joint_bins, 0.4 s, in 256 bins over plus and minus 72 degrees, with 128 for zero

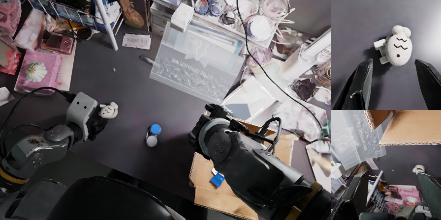R joints -153 -64 119 -38 -71 -42 -2, 229 -35 232, 39 32 -87, -92 18 -35, 53. L joints 29 48 19 -46 -66 58 17, 190 212 47, 63 -9 -77, -12 -99 2, 43. Camera 99 -14 727, 24 10 -97, 37 -93 0

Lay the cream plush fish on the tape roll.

128 128 128 128 128 128 128 169 136 137 158 122 92 138 134 137
